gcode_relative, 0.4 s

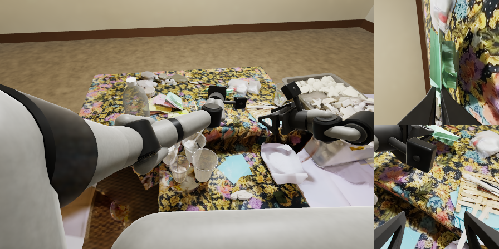R 507 -234 202, 70 48 -53, 55 -83 -2, 66. L 687 -98 166, 90 -27 -33, -33 6 -94, 5. Base. Camera 64 57 631, 69 -3 -72, -3 -100 1

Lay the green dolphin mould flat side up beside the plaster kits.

T1 G91 G1 X0.0 Y0.0 Z0.0 A0.0 B0.0 C0.0 S66.5
T2 G91 G1 X1.3 Y2.0 Z-6.7 A0.4 B-0.5 C0.4 S45.2
